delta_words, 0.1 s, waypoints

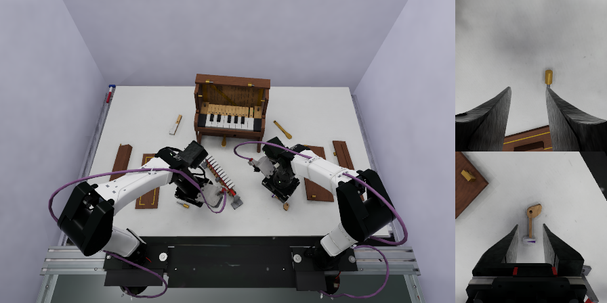R 215 917 360, -3 100 1, -66 -1 -75, 35. L -104 891 353, 33 94 -9, -43 7 -90, 36. Camera 971, 1 86 51, 100 -1 0

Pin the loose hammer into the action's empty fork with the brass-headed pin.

R left 5 down 1 away 2 cw 1 tipright 1 open 1 L right 46 up 40 near 5 tipnear 6 cw 6 tipright 14 open 1
